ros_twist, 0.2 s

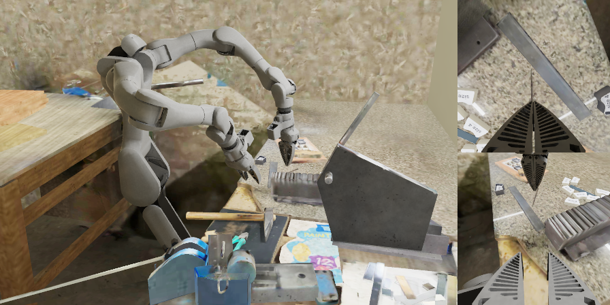R 446 -45 78, 30 55 -78, 88 -48 -1, 48. L 587 207 49, 10 11 -99, -76 66 0, 0. Camera 533 -1766 812, -10 93 -34, 99 10 0

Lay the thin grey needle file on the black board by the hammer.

right_twist: {linear: {x: 0.000, y: 0.000, z: 0.000}, angular: {x: 0.00, y: 0.00, z: 0.00}}
right_gripper: {position: 0.050}
left_twist: {linear: {x: 0.011, y: 0.004, z: -0.030}, angular: {x: 0.00, y: 0.00, z: 0.00}}
left_gripper: {position: 0.015}
